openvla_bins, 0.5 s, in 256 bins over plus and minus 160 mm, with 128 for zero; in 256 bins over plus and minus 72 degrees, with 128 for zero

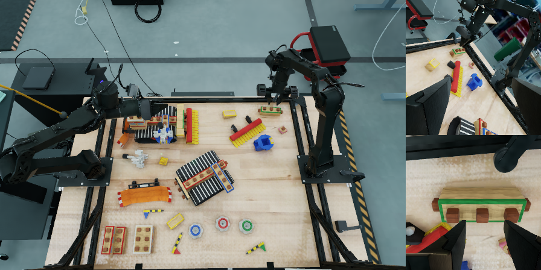R 328 -147 1122, -2 65 76, 100 7 -4, 34. L -145 -106 848, 91 -16 39, 42 23 -88, 57. Camera 1016, 0 -43 -90

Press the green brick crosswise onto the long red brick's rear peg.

128 139 141 128 128 128 104 128 128 128 128 128 128 180
